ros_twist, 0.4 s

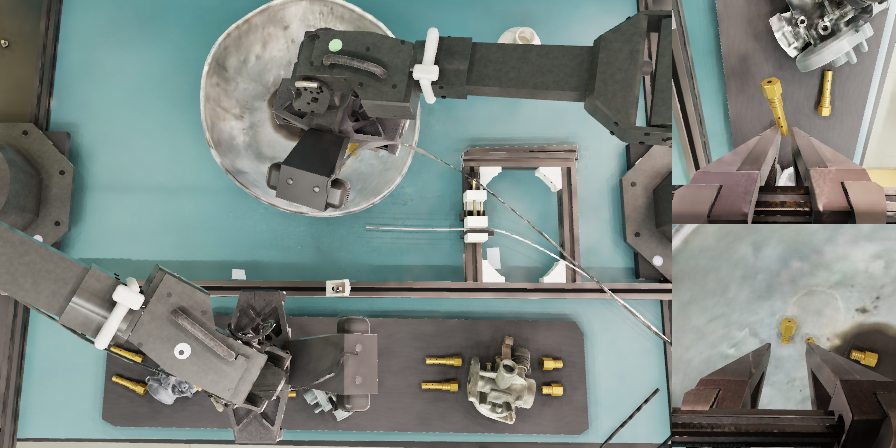R 77 2 65, -4 -16 -99, 31 94 -16, 26. L -201 91 84, -2 -3 -100, -100 -1 2, 7. Camera -164 11 793, 18 1 -98, 2 -100 0

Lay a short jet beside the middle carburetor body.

right_twist: {linear: {x: 0.000, y: 0.000, z: -0.001}, angular: {x: 0.00, y: 0.00, z: 0.00}}
right_gripper: {position: 0.026}
left_twist: {linear: {x: 0.000, y: -0.001, z: 0.000}, angular: {x: 0.01, y: -0.01, z: 0.01}}
left_gripper: {position: 0.000}
